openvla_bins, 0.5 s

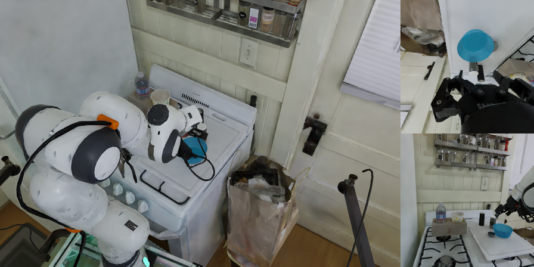R -29 -3 1261, 28 15 95, -90 -31 31, 87. Camera 1123, 0 -67 -74

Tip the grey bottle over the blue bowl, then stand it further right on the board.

131 128 140 134 130 128 255
